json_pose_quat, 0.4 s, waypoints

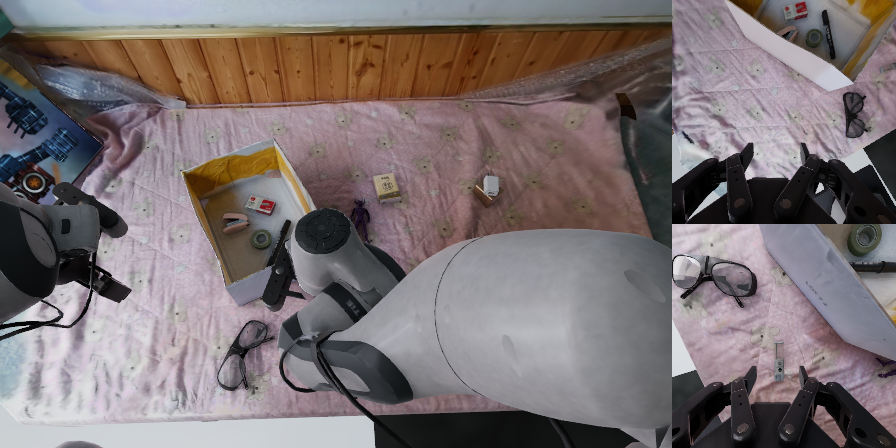R 330 -12 68, 0 0 -100, 96 -28 0, 65. L 348 365 191, 7 -4 -100, -52 -85 0, 71. Camera 110 -26 845, 48 0 -88, 0 -100 0
{"right": {"position": [0.330, -0.012, 0.068], "rotation": [0.001, -0.801, -0.599, 0.002], "gripper": 0.065}, "left": {"position": [0.348, 0.365, 0.191], "rotation": [0.011, 0.961, -0.272, 0.039], "gripper": 0.071}}

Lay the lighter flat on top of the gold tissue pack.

{"right": {"position": [0.324, -0.017, 0.056], "rotation": [0.001, -0.798, -0.602, 0.003]}, "left": {"gripper": 0.072}}
